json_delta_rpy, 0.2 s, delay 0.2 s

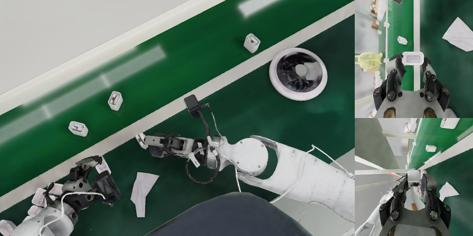R 410 -82 156, 69 70 -19, -6 -21 -98, 35. L 434 61 99, 47 -70 -53, -75 0 -66, 46. Camera 176 -19 1035, 27 -16 -95, -51 -86 0

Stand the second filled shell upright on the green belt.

{"right": {"position": {"x": 1.8, "y": 12.7, "z": -0.1}, "rotation": {"roll": 2.8, "pitch": 3.0, "yaw": -0.8}, "grip": 0.17}, "left": {"position": {"x": 13.2, "y": -6.9, "z": 11.1}, "rotation": {"roll": -0.1, "pitch": -7.9, "yaw": 0.0}, "grip": 0.25}}
